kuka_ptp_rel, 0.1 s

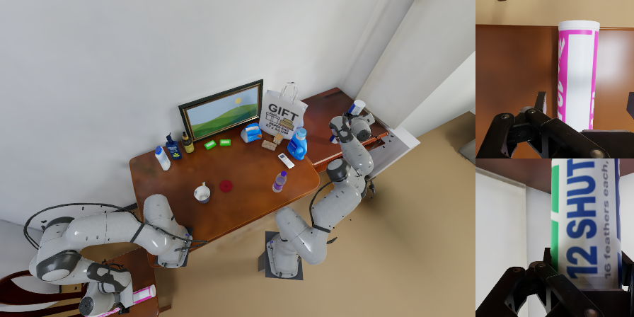R joints 128 -66 -139 -65 6 184 -48, 839 -760 246, 89 -21 -41, 23 97 -1, 67. L joints 111 56 15 -128 -68 167 73, -307 546 -192, 6 -13 -99, -91 -42 0, 89. Camera -197 -36 1244, 52 2 -85, 7 -100 2

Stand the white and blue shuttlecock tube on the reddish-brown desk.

R: PTP_REL {A1 -0.19, A2 -0.59, A3 0.40, A4 -0.04, A5 -0.28, A6 0.40, A7 -0.35}
R: GRIP(54.9)
L: PTP_REL {A1 0.49, A2 0.65, A3 -0.43, A4 0.98, A5 -0.41, A6 0.21, A7 0.40}
